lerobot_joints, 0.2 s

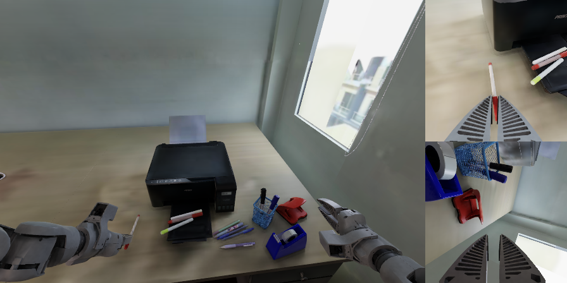R joints -115 -61 15 -140 -51 -39 7, 459 -370 166, 92 -6 -38, 38 21 90, 24. L joints 89 53 -27 -136 -85 62 32, 399 326 70, 53 -8 -84, -15 -99 0, 11. Base. Camera 46 28 675, 86 -1 -51, -1 -100 0
{"right_j1.pos": -115.3, "right_j2.pos": -60.5, "right_j3.pos": 14.9, "right_j4.pos": -139.6, "right_j5.pos": -51.4, "right_j6.pos": -38.8, "right_j7.pos": 6.5, "right_grip.pos": 20, "left_j1.pos": 89.2, "left_j2.pos": 53.2, "left_j3.pos": -27.0, "left_j4.pos": -136.3, "left_j5.pos": -85.0, "left_j6.pos": 61.7, "left_j7.pos": 32.1, "left_grip.pos": 9, "forward.pos": 0.0, "left.pos": 0.0, "turn_left.pos": 0.0}

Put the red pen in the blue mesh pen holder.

{"right_j1.pos": -115.3, "right_j2.pos": -60.5, "right_j3.pos": 14.9, "right_j4.pos": -139.6, "right_j5.pos": -51.4, "right_j6.pos": -38.8, "right_j7.pos": 6.5, "right_grip.pos": 20, "left_j1.pos": 82.5, "left_j2.pos": 59.5, "left_j3.pos": -21.8, "left_j4.pos": -138.2, "left_j5.pos": -87.9, "left_j6.pos": 63.7, "left_j7.pos": 31.9, "left_grip.pos": 0, "forward.pos": 0.0, "left.pos": 0.0, "turn_left.pos": 0.0}
